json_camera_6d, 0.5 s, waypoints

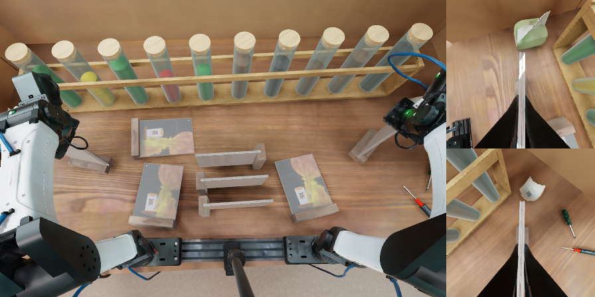R 474 -72 651, 38 -10 92, 72 66 -22, 6. L -430 -18 633, -55 18 81, 23 -91 35, 6. Camera 786, 0 -31 -95
{"right": {"position": [0.474, -0.072, 0.651], "rotation": [0.587, -0.743, -0.322, 0.717, 0.662, -0.220], "gripper": 0.006}, "left": {"position": [-0.430, -0.018, 0.633], "rotation": [-0.801, -0.379, -0.462, 0.226, -0.908, 0.353], "gripper": 0.006}}

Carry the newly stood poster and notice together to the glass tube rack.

{"right": {"position": [0.492, -0.116, 0.638], "rotation": [0.750, -0.452, -0.482, 0.351, 0.891, -0.288], "gripper": 0.000}, "left": {"position": [-0.468, -0.069, 0.626], "rotation": [-0.794, -0.208, -0.572, 0.018, -0.947, 0.320], "gripper": 0.000}}
